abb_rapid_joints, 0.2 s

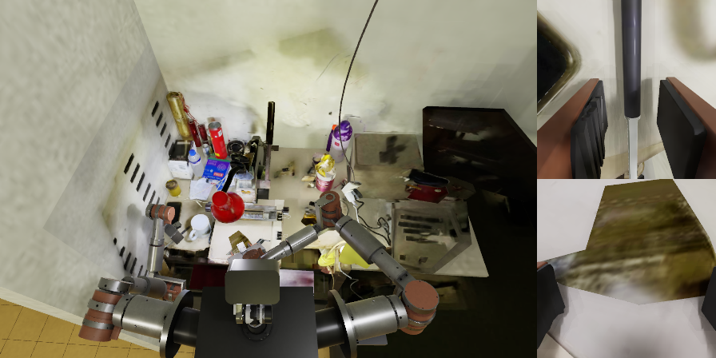R joints -14 110 -6 -87 33 88 93, 311 99 132, 60 33 -73, 49 -87 0, 71. L joints -103 -93 88 -114 -1 123 30, 426 429 24, 6 -6 -100, -67 -75 0, 26. Camera -181 -47 1373, 57 2 -82, 1 -100 -2
T_ROB_R: MoveAbsJ [-13.6,110.1,-6.2,-87.1,33.0,88.3,93.1], vmax, fine, tool0;
T_ROB_R: g_MoveTo 71.3;
T_ROB_L: MoveAbsJ [-103.2,-92.8,87.7,-113.8,-1.5,122.6,30.4], vmax, fine, tool0;
T_ROB_L: g_MoveTo 25.8;

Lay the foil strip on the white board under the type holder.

T_ROB_R: MoveAbsJ [-16.5,109.4,-4.0,-87.5,30.2,90.0,90.6], vmax, fine, tool0;
T_ROB_R: g_MoveTo 72.0;
T_ROB_L: g_MoveTo 25.4;
